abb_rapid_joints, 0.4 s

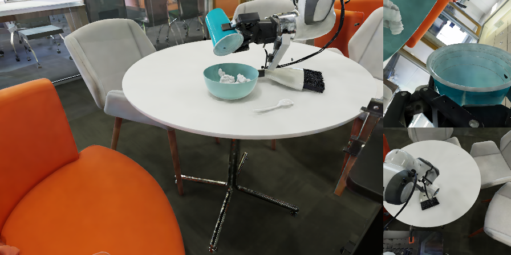R joints -26 49 3 -111 103 101 -111, 645 -5 161, 63 77 -6, -44 42 80, 82. Camera 190 615 354, 58 -60 -56, -74 -67 -5
MoveAbsJ [-26.0,49.4,2.9,-111.5,102.5,100.8,-110.7], vmax, fine, tool0;
g_MoveTo 82.2;

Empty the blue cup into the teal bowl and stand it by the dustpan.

MoveAbsJ [-26.3,49.9,2.8,-111.1,102.2,99.2,-113.5], vmax, fine, tool0;
g_MoveTo 82.6;
